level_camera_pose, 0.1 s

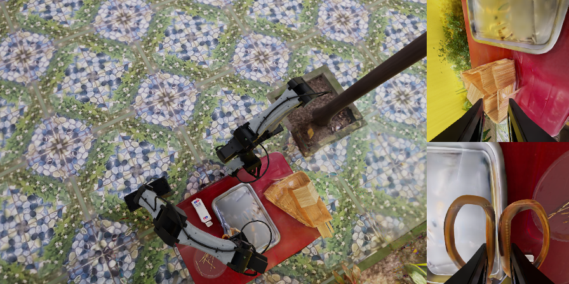R 86 1024 -198, 1 100 0, -87 1 -50, 26. L 172 959 77, 40 65 -64, -31 76 57, 27. Camera 1116, 0 98 22, 100 0 0
R521756200501600500413501450026 L543740269540565436469576557027

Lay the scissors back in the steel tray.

R530756202499600501413499450019 L543740269540565436469576557028
